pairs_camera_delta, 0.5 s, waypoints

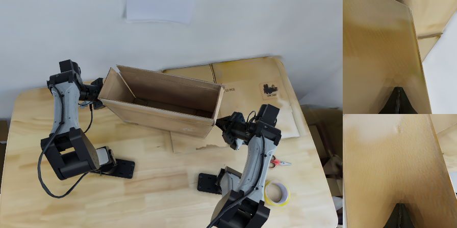R 166 31 852, -63 -22 74, -63 70 -33, 0. L -206 -70 884, 65 2 76, -18 -97 18, 0. Camera 970, 0 -36 -93

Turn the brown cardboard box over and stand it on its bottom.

R: position x=-10 y=-12 z=+5 rotation rx=+0.5 ry=-7.9 rz=+0.0 | L: position x=+19 y=-9 z=+0 rotation rx=-1.2 ry=+5.4 rz=-0.7
